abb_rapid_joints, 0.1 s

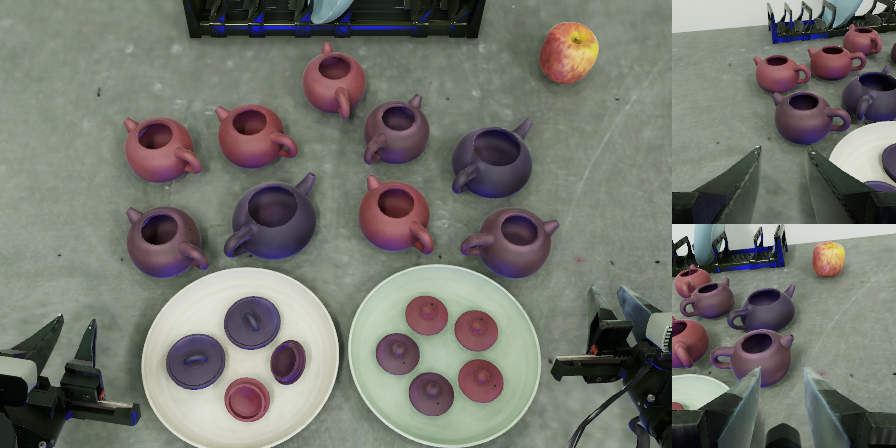R joints 9 37 6 13 -1 9, 278 -257 119, 93 15 -34, 11 -98 -15, 26. L joints -35 25 4 1 -27 -6, 242 228 117, 94 -11 -32, -13 -99 -4, 27. Camera -15 -3 724, 52 0 -85, 1 -100 1
T_ROB_R: MoveAbsJ [9.3,36.9,5.7,13.3,-0.8,9.3], vmax, fine, tool0;
T_ROB_R: g_MoveTo 26.0;
T_ROB_L: MoveAbsJ [-34.7,24.6,3.7,1.4,-26.9,-6.2], vmax, fine, tool0;
T_ROB_L: g_MoveTo 26.8;

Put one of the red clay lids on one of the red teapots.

T_ROB_R: MoveAbsJ [9.6,43.6,8.4,17.3,-1.5,8.0], vmax, fine, tool0;
T_ROB_R: g_MoveTo 25.5;
T_ROB_L: MoveAbsJ [-40.5,32.4,5.6,7.2,-30.8,-7.8], vmax, fine, tool0;
T_ROB_L: g_MoveTo 26.3;
